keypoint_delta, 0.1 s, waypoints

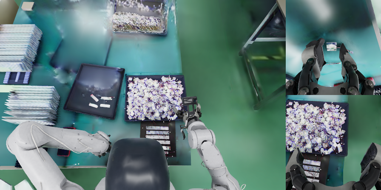R 232 998 376, -10 56 82, 99 2 11, 121. L -212 1207 176, 0 100 0, -57 0 -82, 28. Camera 1220, 0 91 41, 100 0 0

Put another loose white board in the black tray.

L499503500499500497504499505
